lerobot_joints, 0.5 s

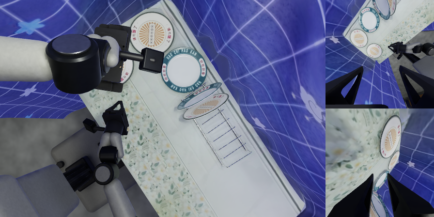R joints -25 35 -84 -119 -76 27 -35, 320 122 91, 49 56 -67, 28 63 73, 33. L joints -113 39 -85 -87 66 82 -47, 401 164 421, 1 1 -100, -67 -74 -1, 89. Camera 418 -5 996, 3 4 -100, 83 -56 0
{"right_j1.pos": -25.5, "right_j2.pos": 35.2, "right_j3.pos": -84.4, "right_j4.pos": -118.5, "right_j5.pos": -75.7, "right_j6.pos": 27.4, "right_j7.pos": -35.3, "right_grip.pos": 37, "left_j1.pos": -113.3, "left_j2.pos": 39.0, "left_j3.pos": -85.0, "left_j4.pos": -86.9, "left_j5.pos": 66.3, "left_j6.pos": 82.3, "left_j7.pos": -47.5, "left_grip.pos": 99}

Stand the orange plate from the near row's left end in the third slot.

{"right_j1.pos": -19.9, "right_j2.pos": 30.6, "right_j3.pos": -85.2, "right_j4.pos": -114.1, "right_j5.pos": -78.4, "right_j6.pos": 30.3, "right_j7.pos": -30.8, "right_grip.pos": 38, "left_j1.pos": -113.5, "left_j2.pos": 38.7, "left_j3.pos": -84.9, "left_j4.pos": -86.8, "left_j5.pos": 66.4, "left_j6.pos": 82.6, "left_j7.pos": -47.6, "left_grip.pos": 99}
